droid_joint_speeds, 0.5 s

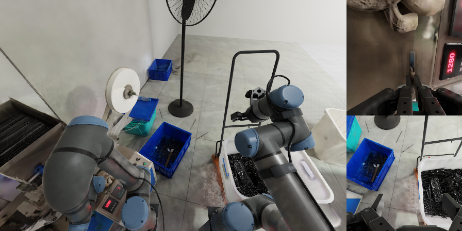R joints -72 -54 -112 -76 82 16, 376 -281 1113, 48 0 -88, -1 -100 -1, 87. L joints 6 -103 -148 -19 90 112, 93 559 640, 0 -1 -100, -28 -96 1, 7. Camera -118 43 1648, 69 4 -72, 5 -100 -1

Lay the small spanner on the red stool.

[0.00, 0.00, 0.00, 0.00, 0.00, 0.00, 0.00, 0.00, 0.46, 0.11, -0.58, 0.00, 0.00, 1.00]
